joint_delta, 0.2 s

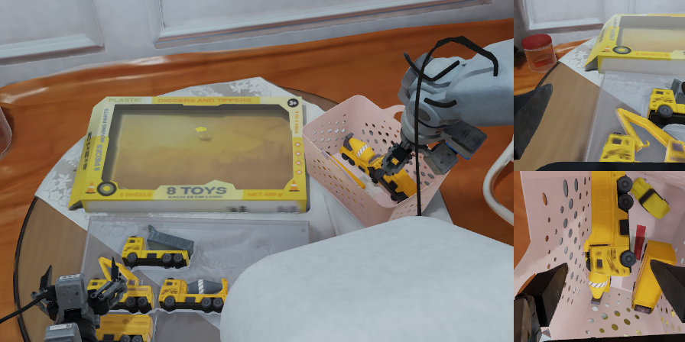R joints -110 -59 34 91 -62 26 4, 562 -396 136, 32 -9 -94, -44 87 -23, 73. L joints 78 -77 -31 -115 -9 23 5, 540 211 126, 95 -14 -27, -15 -99 -2, 101. Camera -49 97 1043, 58 -20 -79, -32 -95 0

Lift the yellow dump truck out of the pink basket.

R446496511477500475484499 L500515509500482497483500
